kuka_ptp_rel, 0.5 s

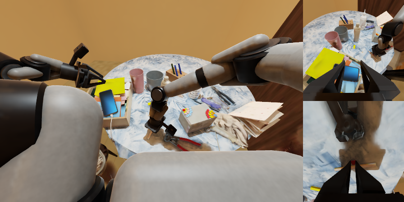R joints -78 6 -101 -86 -65 -48 -29, 347 47 14, 0 0 -100, -80 60 0, 11. L joints -31 121 -34 -127 75 -7 -49, 445 282 291, 43 -69 -58, -85 -53 0, 42. Torso joints 562. Base. Camera 66 61 540, 69 1 -72, -1 -100 -2

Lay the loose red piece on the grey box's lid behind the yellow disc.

R: PTP_REL {A1 -13.85, A2 10.27, A3 3.17, A4 -9.93, A5 20.18, A6 0.00, A7 -6.88}
R: GRIP(3.7)
